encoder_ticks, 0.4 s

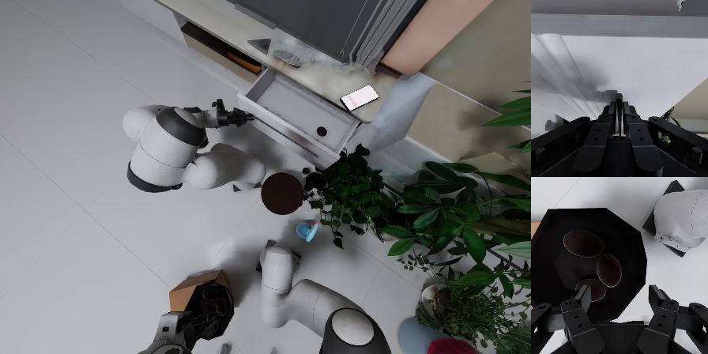R joints 18 -38 24 -149 21 96 42, -285 -286 115, 27 -15 -95, 94 -16 29, 65. L joints -35 26 -107 -162 -42 91 8, 127 475 101, 96 -26 -3, 3 2 100, 8. Camera 33 -1 825, 9 22 -97, 94 -33 1
2257,1615,2317,349,2282,3135,2521,65,1647,2343,826,208,1566,3078,2138,8

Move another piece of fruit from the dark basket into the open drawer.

2282,1686,2360,348,2295,3189,2518,65,1644,2340,830,206,1573,3071,2141,0
